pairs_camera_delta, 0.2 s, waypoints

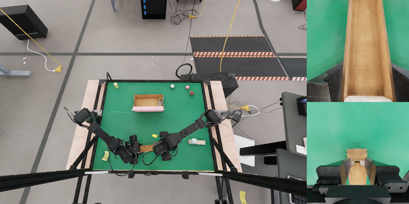R 68 324 954, -17 43 89, 8 90 -43, 29. L -87 342 961, 71 22 67, 10 91 -41, 45. Camera 1027, -1 -41 -91

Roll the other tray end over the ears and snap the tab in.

R: position x=+2 y=-9 z=-19 rotation rx=-0.2 ry=+0.4 rz=+0.7 grip=+1 | L: rotation rx=+0.1 ry=+0.0 rz=+0.0 grip=-5
